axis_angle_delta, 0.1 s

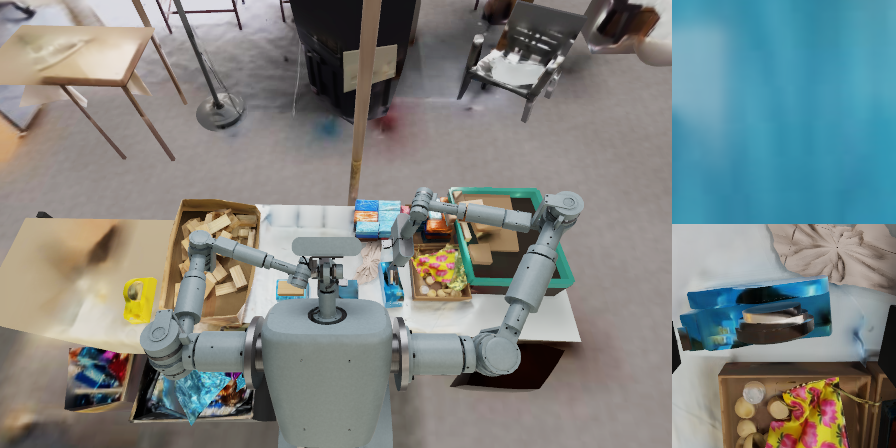R 392 -209 254, 1 15 -99, 100 0 1, 88. L 305 -32 107, -1 -38 -93, -100 0 1, 75. Camera -155 -38 1474, 49 2 -87, 1 -100 -2

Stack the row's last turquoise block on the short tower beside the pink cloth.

right position: -0.4 0.1 -0.2; rotation: 0.03 0.66 0.75 0.6
left position: 0.0 0.0 -0.4; rotation: -0.98 0.02 0.20 0.1; gripper: 8.8
